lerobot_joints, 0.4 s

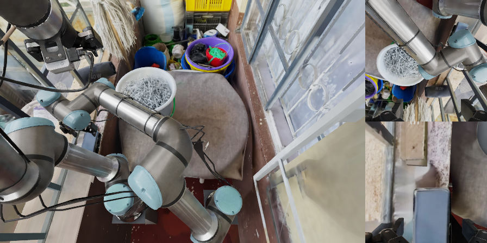R joints 146 -58 63 -95 -90 -127, 292 439 225, 0 0 -100, 5 -100 0, 87. L joints 19 -107 32 -16 -61 -90, 275 237 718, 47 16 -87, -34 94 0, 87. Camera -135 -47 1064, 52 1 -86, 1 -100 -1
{"right_j1.pos": 145.9, "right_j2.pos": -58.0, "right_j3.pos": 63.0, "right_j4.pos": -95.1, "right_j5.pos": -89.9, "right_j6.pos": -126.9, "right_grip.pos": 100, "left_j1.pos": 19.3, "left_j2.pos": -106.8, "left_j3.pos": 32.5, "left_j4.pos": -15.9, "left_j5.pos": -60.5, "left_j6.pos": -90.2, "left_grip.pos": 100}

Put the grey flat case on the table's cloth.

{"right_j1.pos": 145.9, "right_j2.pos": -57.7, "right_j3.pos": 65.8, "right_j4.pos": -98.3, "right_j5.pos": -90.0, "right_j6.pos": -126.3, "right_grip.pos": 100, "left_j1.pos": 19.3, "left_j2.pos": -106.8, "left_j3.pos": 32.5, "left_j4.pos": -15.9, "left_j5.pos": -60.5, "left_j6.pos": -90.2, "left_grip.pos": 100}
